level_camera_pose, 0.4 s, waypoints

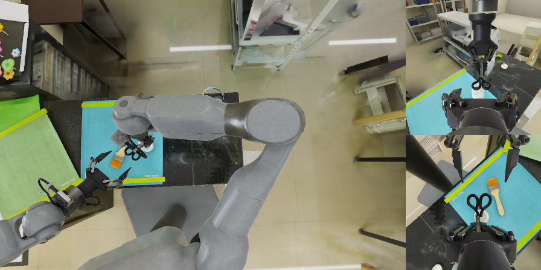R -213 939 93, -11 98 -14, -78 0 63, 11. L -283 894 27, 49 61 62, 78 1 -63, 89. Camera 1088, 0 99 13, 100 0 0
R447735273489598486422500563011 L429723257549561562578501437089

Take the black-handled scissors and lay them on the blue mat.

R445734275489598487424500564000
